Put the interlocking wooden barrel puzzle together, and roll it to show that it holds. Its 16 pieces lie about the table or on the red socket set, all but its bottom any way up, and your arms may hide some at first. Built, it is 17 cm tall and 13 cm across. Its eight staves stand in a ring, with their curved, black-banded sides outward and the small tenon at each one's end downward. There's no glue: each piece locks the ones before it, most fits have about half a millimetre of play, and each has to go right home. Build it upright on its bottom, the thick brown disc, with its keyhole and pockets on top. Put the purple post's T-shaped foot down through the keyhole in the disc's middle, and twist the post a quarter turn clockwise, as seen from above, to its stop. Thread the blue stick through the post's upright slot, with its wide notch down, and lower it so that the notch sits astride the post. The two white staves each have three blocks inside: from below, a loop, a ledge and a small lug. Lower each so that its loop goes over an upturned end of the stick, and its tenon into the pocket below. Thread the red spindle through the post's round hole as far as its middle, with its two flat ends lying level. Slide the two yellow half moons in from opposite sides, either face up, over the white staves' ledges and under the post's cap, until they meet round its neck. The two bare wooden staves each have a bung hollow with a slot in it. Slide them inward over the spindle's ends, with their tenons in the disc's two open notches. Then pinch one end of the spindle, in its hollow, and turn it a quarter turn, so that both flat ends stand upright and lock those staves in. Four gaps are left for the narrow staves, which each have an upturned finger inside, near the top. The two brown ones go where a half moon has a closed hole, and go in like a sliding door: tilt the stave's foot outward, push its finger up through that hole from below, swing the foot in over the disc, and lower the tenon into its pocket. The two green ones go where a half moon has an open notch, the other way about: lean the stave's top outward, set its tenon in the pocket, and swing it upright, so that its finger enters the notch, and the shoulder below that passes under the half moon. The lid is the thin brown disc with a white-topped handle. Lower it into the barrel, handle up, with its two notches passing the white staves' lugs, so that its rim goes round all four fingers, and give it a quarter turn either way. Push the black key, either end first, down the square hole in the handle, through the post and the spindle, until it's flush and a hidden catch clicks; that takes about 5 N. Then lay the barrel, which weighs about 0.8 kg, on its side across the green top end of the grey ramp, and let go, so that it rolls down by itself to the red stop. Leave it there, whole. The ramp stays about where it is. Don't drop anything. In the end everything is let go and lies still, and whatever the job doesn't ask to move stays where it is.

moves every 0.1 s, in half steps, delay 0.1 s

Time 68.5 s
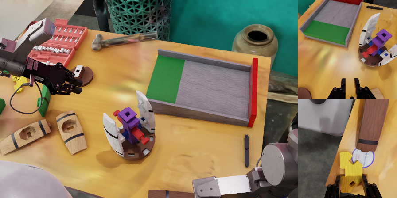C552 R537681305483598500496500600045e573583235 L443647378574567507509500400018e341579315

R500500500500500500460
R500500500500500500460
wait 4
R500490500 L505490495513508501500
R500478500 L508482490526516505500
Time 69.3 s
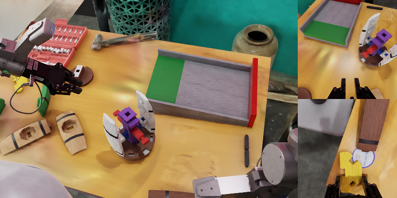C552 R537680305483598499496500600045e573582235 L443647378574567507508502400018e341579315

R500462500 L512466481544526506505
R500452500 L515456476557534508505
R488438511506496501490 L518452469559540507500
R476428522511494504490 L518452471557538508500
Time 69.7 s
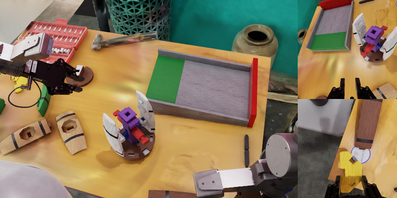C552 R536672305482598500496499600045e574577235 L446640375572567515486536408022e337576312

R450426544520486508490 L517454474557536508500
R432430564529482510490 L518452471559538507500
R419430576534480513490 L518454471559538509500
R419430578534480515490 L518454471559538509500
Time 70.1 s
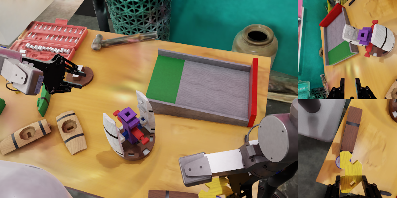C552 R526658315476596513487484598045e575574235 L449630370574563524460569440022e334572309

R417428578536480515490 L518452471557538508500e488498482
R419428579536480515490 L518454471557538508500e488500482
R417428578534478515490 L519454473559536507500
R417428578534480515490 L516456472557536510500
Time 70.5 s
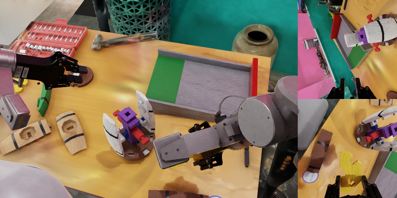C552 R508642333461586533474456586045e572585240 L454620365578555531443582496022e331571306

R417428576534480515490 L516454472557538510500
R419428576534480515490 L517452474559538507500
R419428578534480515490 L515458476553534507500
R419428576534482515490 L514464479544528506500
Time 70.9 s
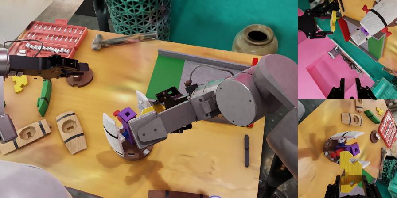C552 R493630346449574544469437571045e567595248 L457611360582548531443572540022e330569304

R427434568530484514490 L509472484534520505500
R435442559525484513490 L506480488523516503500
R453456545518488508490 L503490495511508502500
R466468532513492505490
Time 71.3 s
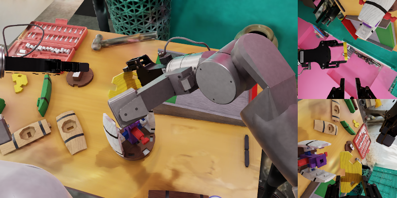C552 R479618359438560551468421553045e561602258 L459606357585544529449559563022e329568303

R483482516509496502490
R495494505
hold
hold
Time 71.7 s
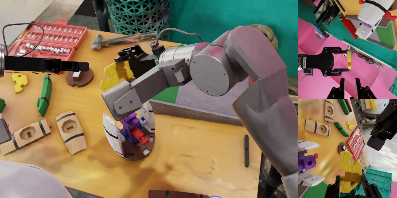C552 R476615362435556552467419548045e559603262 L459606357585543529449558563022e330568304

hold
L526514508
L551528515
L552530511
L537524508
L524516507
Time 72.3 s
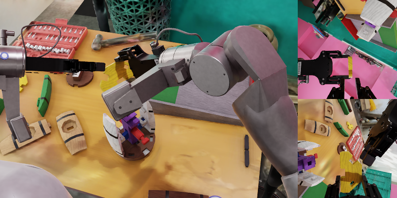C552 R476615362435556552468418548045e559603262 L467610360585543529449558563022e335572311

L519514504
L513510503
L509508502
L504506501500500500478
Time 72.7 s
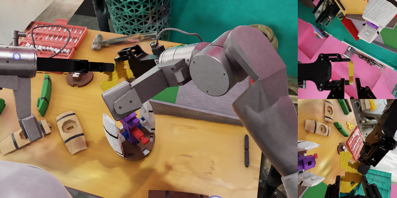C552 R476615362435556552468418548045e559603262 L471612361585543529449558563022e338574314

L502506500500500500478
L500504498500500500489
L501504496500502498493
L501504496500502498493
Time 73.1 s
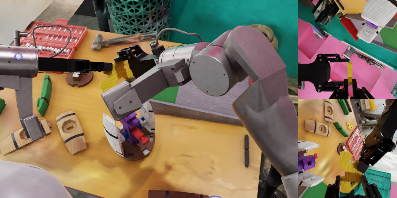C552 R476615362435556552467418548045e559603262 L471612361585543530449558564008e338574314

L501504496498500500493
L501502496
hold
hold
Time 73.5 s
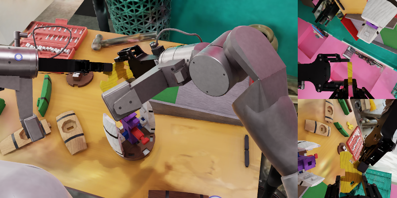C552 R476615362435556552467418548045e559603262 L471612361585543530449558563008e338574314

hold
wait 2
R500500500500500500515
R500500500500500500515
R500500500500500500512 L493498504
